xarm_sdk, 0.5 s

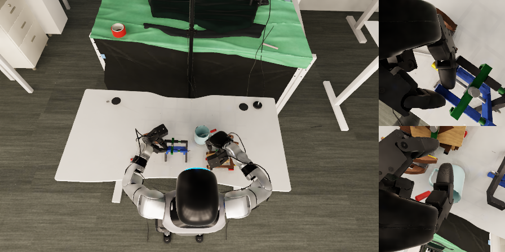R 299 -110 128, -3 4 -100, 66 75 1, 22, tips 3 68 130, 2 99 126, -44 44 62. L 310 129 112, -39 -63 -67, -86 0 51, 13, tips 18 -72 127, 17 -87 130, -33 -36 59. Camera -133 37 1129, 50 -3 -87, -1 -100 2
right.set_servo_cartesian([299.3, -110.1, 127.6, 179.5, -2.5, 138.6])
right.set_gripper_position(189)
right.move_thumb(3.5, 67.9, 130.3)
right.move_index(1.8, 98.7, 125.5)
right.move_middle(-43.6, 44.5, 62.1)
left.set_servo_cartesian([310.2, 129.0, 112.3, 142.7, -33.3, -67.5])
left.set_gripper_position(109)
left.move_thumb(17.6, -71.6, 127.5)
left.move_index(17.3, -87.2, 129.8)
left.move_middle(-32.8, -36.5, 59.0)

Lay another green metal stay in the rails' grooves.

right.set_servo_cartesian([297.1, -134.7, 104.9, 179.2, -0.6, 138.1])
right.set_gripper_position(240)
right.move_thumb(3.5, 68.5, 130.2)
right.move_index(2.0, 97.9, 125.3)
left.set_servo_cartesian([310.2, 128.9, 112.3, 142.7, -33.3, -67.7])
left.set_gripper_position(0)
left.move_thumb(17.7, -72.3, 127.1)
left.move_index(17.2, -87.5, 130.0)
